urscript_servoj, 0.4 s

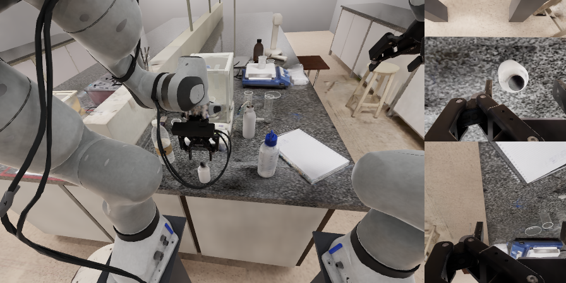R joints -5 -63 -7 -161 -2 127 -6, 353 -357 404, 49 1 -87, 3 100 3, 88. L joints -15 -24 -11 -169 -13 135 -14, 251 173 126, -17 0 -99, -1 100 1, 70. Camera -234 18 629, 75 16 -65, 15 -99 -7
servoj([-0.0806, -1.0909, -0.1210, -2.8047, -0.0269, 2.2134, -0.0997]) # right
rq_move(0) # right
servoj([-0.2601, -0.4191, -0.1997, -2.9450, -0.2213, 2.3630, -0.2485]) # left
rq_move(50) # left

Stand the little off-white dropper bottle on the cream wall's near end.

servoj([-0.2656, -0.3694, -0.2039, -2.9440, -0.2313, 2.4084, -0.2434]) # left
rq_move(51) # left
